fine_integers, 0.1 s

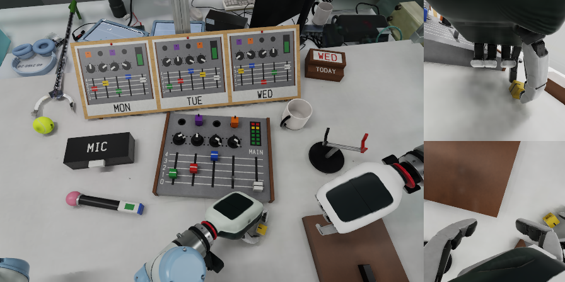R 208 -320 149, 0 0 -100, -26 97 0, 51, tips 30 98 209, 31 162 208, 11 102 144, -14 105 142, -31 108 141. L 221 -160 17, -31 -48 -82, 84 -54 0, 46, tips -31 93 214, -34 152 215, -14 98 148, 10 103 143, 26 109 141. Camera 157 -4 779, 46 -5 -89, -12 -99 0
20788,-31958,14943,-4079,31140,-10,5125,2979,9772,20855,3065,16240,20823,1094,10220,14413,-1400,10462,14220,-3140,10788,14134,22113,-15964,1723,24093,13252,-7567,4612,-3086,9286,21351,-3363,15160,21475,-1450,9779,14788,973,10344,14331,2644,10872,14077

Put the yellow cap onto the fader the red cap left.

20790,-31973,14937,-4058,31152,-36,5309,2968,9800,20844,3057,16166,20815,1094,10220,14412,-1400,10462,14218,-3140,10788,14134,22107,-15966,1722,24093,13252,-7567,4263,-3059,9375,21313,-3354,15111,21466,-1450,9779,14787,973,10344,14328,2640,10870,14060
